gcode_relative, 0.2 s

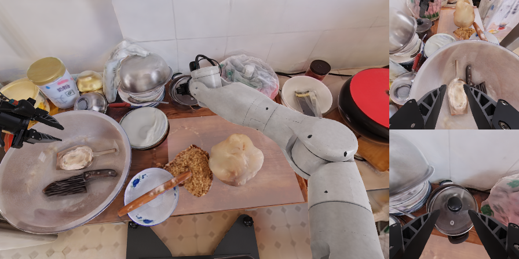R 654 -53 128, 66 13 -74, 18 -98 0, 60. L 456 373 202, 0 -53 -85, -100 0 0, 36. Camera 95 -7 781, 50 -5 -87, -10 -100 0

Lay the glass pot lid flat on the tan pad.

T1 G91 G1 X16.1 Y2.4 Z-17.2 A0.0 B0.0 C0.0 S61.0
T2 G91 G1 X0.0 Y0.0 Z0.0 A0.0 B0.0 C0.0 S37.4
